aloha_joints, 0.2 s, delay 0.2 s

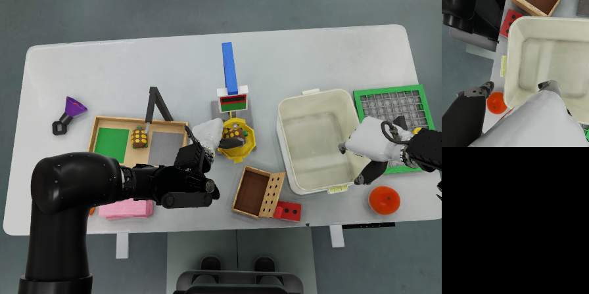R joints 122 -62 -51 105 -91 12 14, 341 -262 132, -18 9 -98, 95 28 -15, 60, tips 41 84 228, 50 164 224, 11 109 168, -6 123 161, -22 138 155. L joints -95 0 35 -85 7 44 29, 438 0 29, 21 -61 -77, 71 64 -31, 44, tips -41 92 230, -51 154 229, -16 105 170, 1 120 164, 17 134 159. Camera 160 -10 869, 29 5 -96, 1 -100 -5
[-1.661, -0.002, 0.611, -1.492, 0.122, 0.774, 0.508, 0.47, -0.041, 0.092, 0.230, -0.051, 0.154, 0.229, -0.016, 0.105, 0.170, 0.001, 0.120, 0.164, 0.017, 0.134, 0.159, 2.131, -1.080, -0.890, 1.838, -1.587, 0.203, 0.251, 0.63, 0.041, 0.084, 0.228, 0.050, 0.164, 0.224, 0.011, 0.109, 0.168, -0.006, 0.123, 0.161, -0.022, 0.138, 0.155]

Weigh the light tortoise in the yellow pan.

[-1.567, 0.013, 0.547, -1.460, 0.262, 0.772, 0.582, 0.35, -0.042, 0.091, 0.230, -0.051, 0.154, 0.229, -0.016, 0.105, 0.170, 0.001, 0.120, 0.164, 0.017, 0.134, 0.159, 2.131, -1.080, -0.890, 1.838, -1.587, 0.203, 0.251, 0.63, 0.041, 0.083, 0.228, 0.050, 0.164, 0.224, 0.011, 0.109, 0.168, -0.006, 0.123, 0.161, -0.022, 0.138, 0.155]
